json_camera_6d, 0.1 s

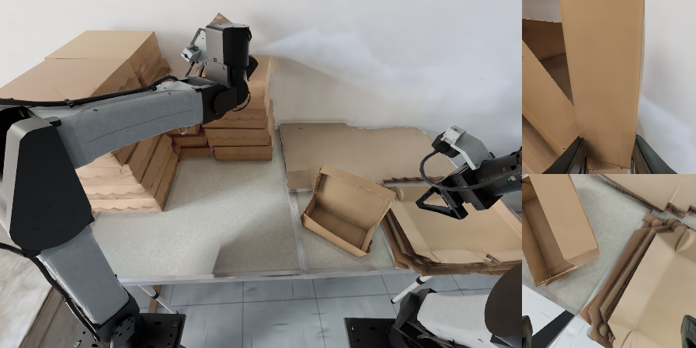R 351 36 454, -25 32 91, 84 -39 37, 94. L -68 -269 559, -9 -63 77, 61 -65 -46, 29. Camera 572, -3 -69 -72
{"right": {"position": [0.351, 0.036, 0.454], "rotation": [-0.476, -0.862, 0.174, 0.844, -0.392, 0.366], "gripper": 0.094}, "left": {"position": [-0.068, -0.269, 0.559], "rotation": [-0.786, -0.432, -0.442, 0.612, -0.647, -0.455], "gripper": 0.029}}

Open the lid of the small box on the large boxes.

{"right": {"position": [0.351, 0.037, 0.454], "rotation": [-0.476, -0.862, 0.176, 0.844, -0.392, 0.366], "gripper": 0.094}, "left": {"position": [-0.065, -0.268, 0.564], "rotation": [-0.784, -0.437, -0.441, 0.615, -0.646, -0.452], "gripper": 0.026}}
